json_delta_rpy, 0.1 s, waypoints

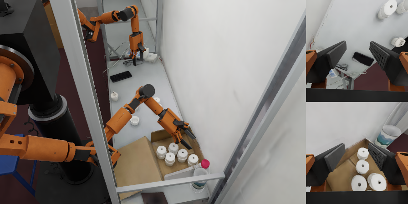R 620 -213 139, 63 -48 -61, -58 -82 4, 54. L 459 395 172, 3 -4 -100, -77 -64 0, 54. Camera 331 -744 1008, 13 68 -72, 98 -18 1

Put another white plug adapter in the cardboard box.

{"right": {"position": {"x": -15.5, "y": 60.4, "z": 3.6}, "rotation": {"roll": 0.4, "pitch": 4.6, "yaw": 13.4}}, "left": {"position": {"x": 0.2, "y": 0.1, "z": 0.0}, "rotation": {"roll": -0.2, "pitch": -0.6, "yaw": -0.2}, "grip": 0.76}}
